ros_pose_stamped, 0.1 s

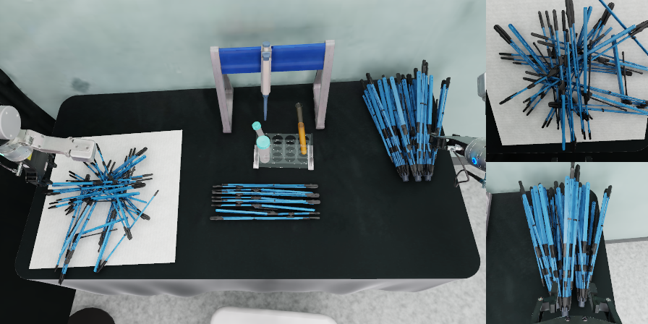R 531 -396 182, 64 -2 -77, -5 -100 -2, 40. L 452 536 182, 4 18 -98, -100 -1 -4, 37. Camera 152 -11 876, 42 10 -90, 3 -100 -9
right_pose: {position: {x: 0.5311, y: -0.3963, z: 0.1816}, orientation: {x: -0.940, y: 0.028, z: -0.340, w: 0.001}}
right_gripper: {position: 0.0398}
left_pose: {position: {x: 0.4521, y: 0.5364, z: 0.1823}, orientation: {x: -0.710, y: 0.698, z: 0.050, w: 0.079}}
left_gripper: {position: 0.0370}

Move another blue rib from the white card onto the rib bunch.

right_pose: {position: {x: 0.5311, y: -0.3964, z: 0.1816}, orientation: {x: -0.940, y: 0.028, z: -0.339, w: 0.001}}
right_gripper: {position: 0.0395}
left_pose: {position: {x: 0.4310, y: 0.5538, z: 0.1559}, orientation: {x: -0.730, y: 0.678, z: -0.026, w: 0.082}}
left_gripper: {position: 0.0380}
